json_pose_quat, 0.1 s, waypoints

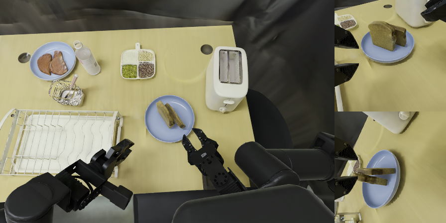R 297 -11 173, 69 21 -69, -50 83 -25, 30. L 276 198 156, 52 -42 -74, -62 41 -67, 29. Camera 154 73 844, 33 -2 -94, -6 -100 0
{"right": {"position": [0.297, -0.011, 0.173], "rotation": [0.392, -0.289, 0.873, -0.012], "gripper": 0.030}, "left": {"position": [0.276, 0.198, 0.156], "rotation": [0.141, -0.433, 0.827, -0.330], "gripper": 0.029}}

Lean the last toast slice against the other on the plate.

{"right": {"position": [0.298, -0.013, 0.179], "rotation": [0.396, -0.289, 0.871, -0.014], "gripper": 0.032}, "left": {"position": [0.277, 0.199, 0.157], "rotation": [0.142, -0.433, 0.827, -0.330], "gripper": 0.030}}
